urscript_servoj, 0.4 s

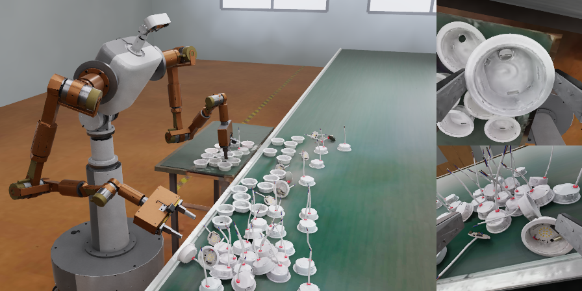R joints 105 -92 -58 -118 31 34 -3, 427 -459 108, 93 0 -37, -11 -96 -27, 84. L joints 42 99 -75 -122 9 130 -37, 297 335 56, 9 2 -100, 17 -99 0, 72. Camera 991 -1671 874, -33 88 -34, 94 35 0
servoj([1.8397, -1.6051, -1.0132, -2.0560, 0.5340, 0.5943, -0.0497]) # right
rq_move(0) # right
servoj([0.7362, 1.7303, -1.3158, -2.1336, 0.1514, 2.2760, -0.6478]) # left
rq_move(38) # left

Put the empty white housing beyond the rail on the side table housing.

servoj([0.8147, 1.7102, -1.2803, -2.1135, 0.1402, 2.1903, -0.7051]) # left
rq_move(48) # left
